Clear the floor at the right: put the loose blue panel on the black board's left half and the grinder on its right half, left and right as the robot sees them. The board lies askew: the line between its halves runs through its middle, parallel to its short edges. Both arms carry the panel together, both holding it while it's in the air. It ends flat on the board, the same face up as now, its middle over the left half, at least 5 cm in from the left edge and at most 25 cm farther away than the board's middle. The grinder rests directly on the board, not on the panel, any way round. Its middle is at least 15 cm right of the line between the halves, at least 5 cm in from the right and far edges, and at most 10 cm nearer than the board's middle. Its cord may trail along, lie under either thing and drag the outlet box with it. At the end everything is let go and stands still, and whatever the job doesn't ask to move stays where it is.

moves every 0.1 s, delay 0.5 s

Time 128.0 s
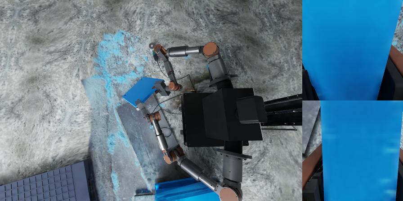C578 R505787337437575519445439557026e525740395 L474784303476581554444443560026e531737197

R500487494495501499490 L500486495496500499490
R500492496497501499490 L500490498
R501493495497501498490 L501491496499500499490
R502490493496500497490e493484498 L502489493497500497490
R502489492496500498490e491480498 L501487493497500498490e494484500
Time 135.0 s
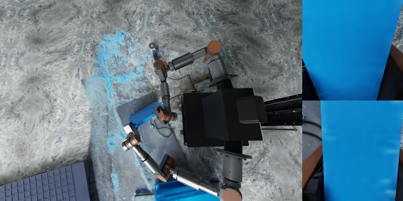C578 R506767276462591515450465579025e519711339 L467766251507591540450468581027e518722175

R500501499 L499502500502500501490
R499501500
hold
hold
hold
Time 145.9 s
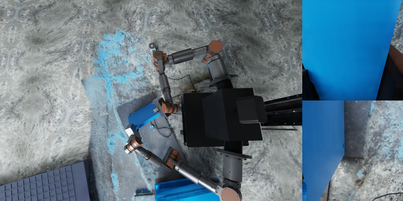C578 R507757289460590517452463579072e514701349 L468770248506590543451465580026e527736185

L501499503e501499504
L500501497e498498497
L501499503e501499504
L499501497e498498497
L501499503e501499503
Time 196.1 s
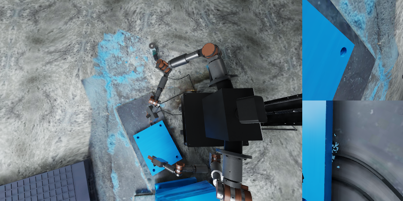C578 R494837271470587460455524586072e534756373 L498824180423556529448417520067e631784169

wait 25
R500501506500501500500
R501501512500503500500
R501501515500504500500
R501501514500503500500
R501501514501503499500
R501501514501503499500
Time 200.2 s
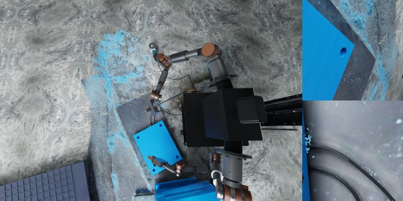C578 R494836287467588465466523591072e535755386 L498824180423556529448417520067e631784169

R501500513500503500500
R501501513500503500500
R501501514501503500500
R501501514501503499500
R501501514500503499500
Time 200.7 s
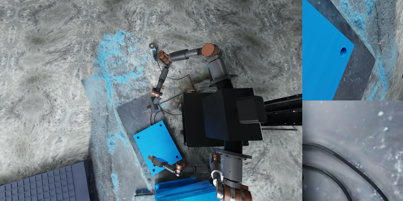C578 R495836295465588468472523593072e536755392 L498824180423556529448417520067e631784169

R501501514500503500500
R501501514500503500500
R501500512500503499500
R501500513501503499500
R501501513501503500500
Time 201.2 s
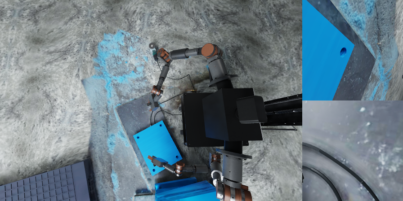C578 R495837301464589471477522595072e537755397 L498824180423556529448417520067e631784169

R501501514500503500500
R501501514500503500500
R501501514501503500500
R501500514501503499500
R501500514500503499500
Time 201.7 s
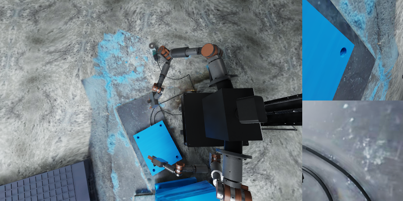C578 R496837309463589474484522596072e538754403 L498824180423556529448417520067e631784169

R501501512500503500500
R501501513501503500500
R501501513500503499500
R501501514500503499500
R501500515501503500500
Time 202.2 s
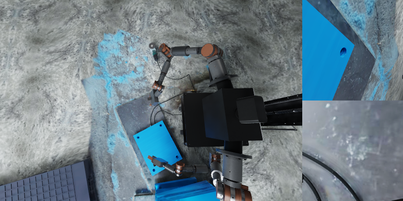C578 R496837317462590476489521597072e540753407 L498824180423556529447417520067e631784169

R501500514501503500500
R501501514500503500500
R501501514500503500500
R501501512501503499500
R501501511500503499500
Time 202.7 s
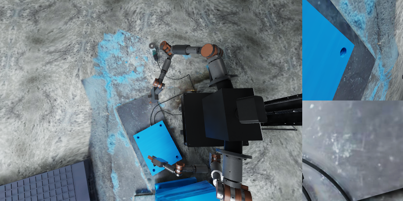C578 R497837324462590479495520598072e542752412 L498824180423556529447417520067e631784169

R501500513500503500500
R501501515501503500500
R501501514500503499500
R501501514500504499500
R501500514501504500500
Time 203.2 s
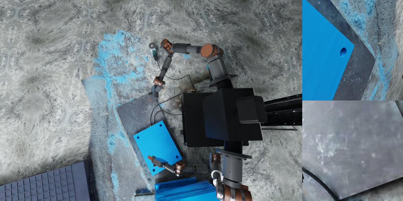C578 R498838331461590482501520598072e544751417 L498824180423556529447417520067e631784169

R502500514501503500500
R501501512
R500501512500502500500
R501501514500504499500
R501501515501504499500
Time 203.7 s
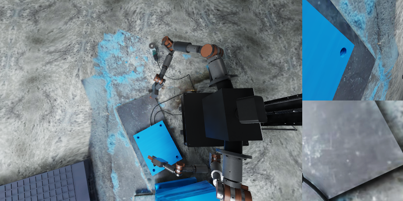C578 R498838338461591485508519598072e546749421 L498824180423556529447417520067e631784169

R501500514501503500500
R501500513500503500500
R501501514500503499500
R501501515501503499500
R501500512500503500500
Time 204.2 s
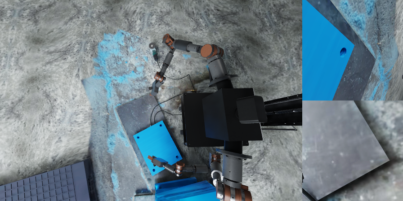C578 R499838345461591488513518597072e547747425 L498824180423556529447417520067e631784169

R501500511500503500500
R502501514501503500500
R501501514500503500500
R501501514500503499500
R501501515501503499500
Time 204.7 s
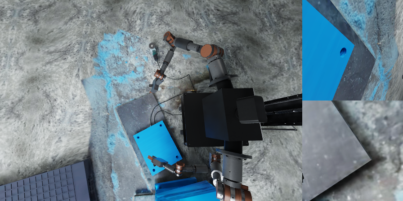C578 R499838352461592491519518597072e549745429 L498824180423556529447417520067e631784169

R501501514501503500500
R502500514500503500500
R501500512500503499500
R501501513501503499500
R501501513501503500500
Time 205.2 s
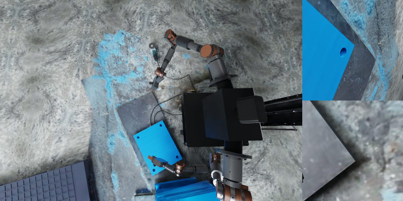C578 R500839360461592494525516596072e551743433 L498824180423556529447417520067e631784169

R501500514500503500500
R501500514500503499500
R501501515501503499500
R501501514501504500500
R501501514500504500500
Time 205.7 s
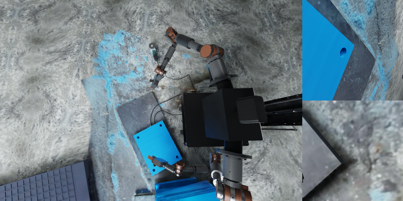C578 R501839367462592497530516594072e553740436 L498824180423556529447417520067e631784169

R501500511
R501500513501502500500
R501501514501503499500
R502501514500504499500
R502500514500504500500
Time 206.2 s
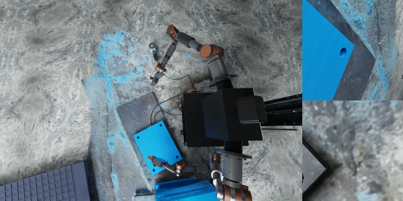C578 R501839374462593500536515592072e555738439 L498824180423556529447417520067e631784169

R501500514501503500500
R501501514501503499500
R501501514500503499500
R501500512500503500500
R501500512501503500500
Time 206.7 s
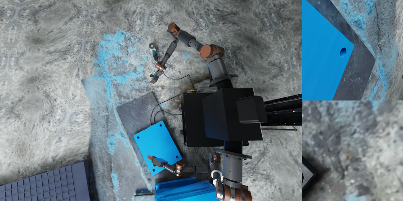C578 R502839381463593502541514590072e556735442 L498824180423556529447417520067e631784169

R501501513501503500500
R501501514500503500500
R501500515500503499500
R501500515501503499500
R501501514501503500500
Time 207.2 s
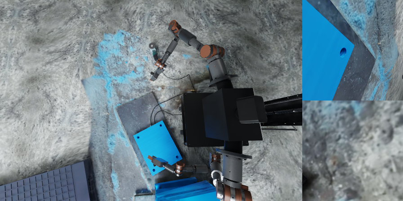C578 R503839387464593505546513588072e558732445 L498824180423556529447417520067e631784169

R501501514500503500500
R501500512500503499500
R501500513501503499500
R501500513500503500500
R501500514500503500500
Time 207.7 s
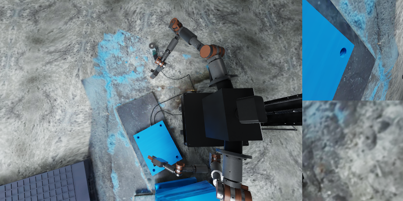C578 R503840395465593508551512585072e560730447 L498824180423556529447417520067e631784169

R502501515501504500500
R501501514501504500500
R501501514500503499500
R501500514500503499500
R501500513
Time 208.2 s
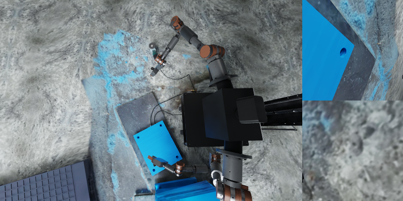C578 R504840402466594510556511582072e561727449 L498824180423556529447417520067e631784169

R501501512501503500500
R502501514501504500500
R501500513500503500500
R501500514500503499500
R501500515501503499500
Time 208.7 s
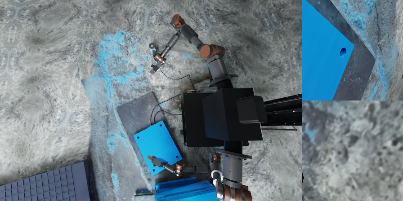C578 R504840409468594513561510579072e563724451 L498824180423556529447417520067e631784169

R501500515501503500500
R501501514500503500500
R501501512500503499500
R502500512501503499500
R501500513501503500500
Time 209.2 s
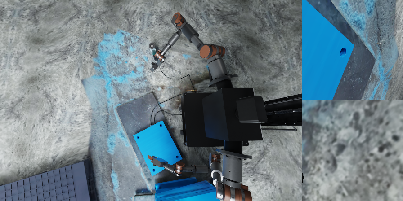C578 R505840416469594515565509575072e564722453 L498824180423556529447417520067e631784169

R501501514500503500500
R502501514500503500500
R502500515501503499500
R501500514501503499500
R501500514500504500500
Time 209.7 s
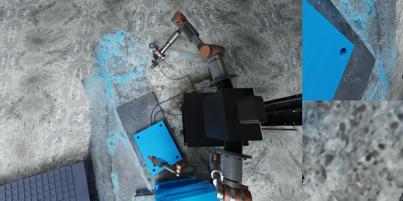C578 R505840424471594518570508571072e565719454 L498824180423556529447417520067e631784169

R501501512500503500500
R501501513501503500500
R501500513501503499500
R502500514500503499500
R501500514500503500500
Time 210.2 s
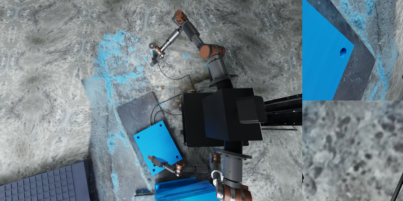C578 R506841431473594520574507566072e566717455 L498824180423556529447417520067e631784169

R501501514501503500500
R502501514501503499500
R502500514500503499500
R501500512500503500500
R501500513501503500500
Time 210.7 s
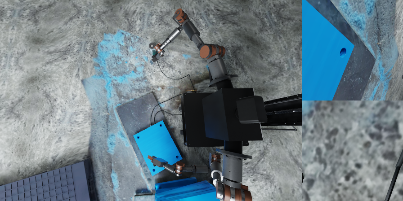C578 R506841438474594522578506562072e567716456 L498824180423556529447417520067e631784169

R501501513501503500500
R501501514500503499500
R502501514500503499500
R501500514501504500500
R501500513500504500500
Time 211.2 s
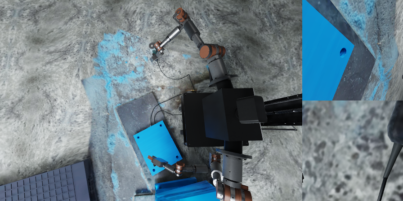C578 R507841446477594525582505558072e568714456 L498824180423556529447417520067e631784169

R501500514500503500500
R502500513501502499500
R501501512501503499500
R501501513500503500500
R501500513500503500500
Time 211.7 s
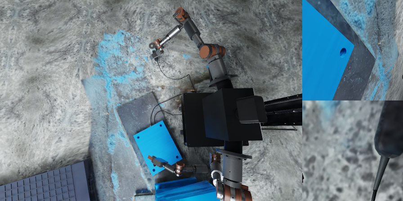C578 R508841453479594526585504552072e568714457 L498824180423556529447417520067e631784169

R502500514501503500500
R502501514501503500500
R501501514500503499500
R501500513500503499500
R501500512500503500500
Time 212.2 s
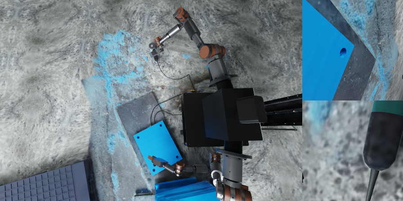C578 R508842459481594528588503548072e568713457 L498824180423556529447417520067e631784169

R501501511500503500500
R501500510
R501500509501502499500
R501500509
R500500507500502500500
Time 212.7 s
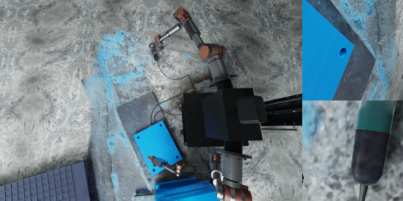C578 R509842467484594530590502543072e569713457 L498824180423556529447417520067e631784169

R501500506
R500501506
R500501506500501500500
R501500505
R500500504500502500500
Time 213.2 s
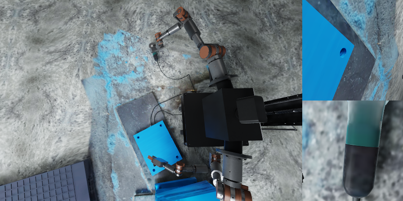C578 R510842473486594532592501539072e569713457 L498824180423556529447417520067e631784169

R500500504
R500500503
R501501503
R500500503
R500500502500501500500
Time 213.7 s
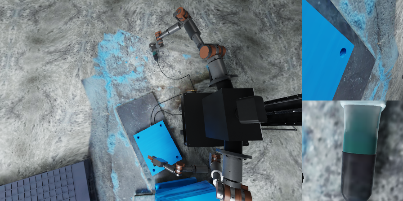C578 R510842476487594532593501537072e569713457 L498824180423556529447417520067e631784169

R500500502
R500500503
R500500502501501500500
R501500502
R500500502
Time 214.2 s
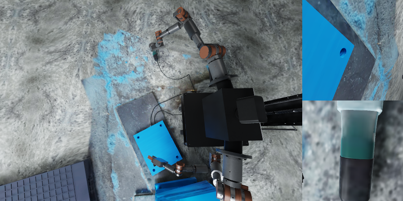C578 R510842477487594532593501536072e569713457 L498824180423556529447417520067e631784169

R500500502
R500501502
R500500503500501500500
R500500503
hold
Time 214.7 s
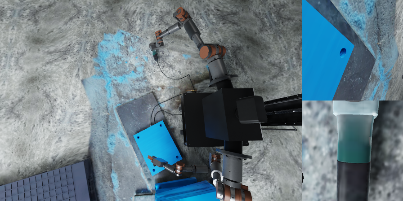C578 R511842479488594533594500534072e569713457 L498824180423556529447417520067e631784169

hold
hold
hold
hold
R500506500501501500500
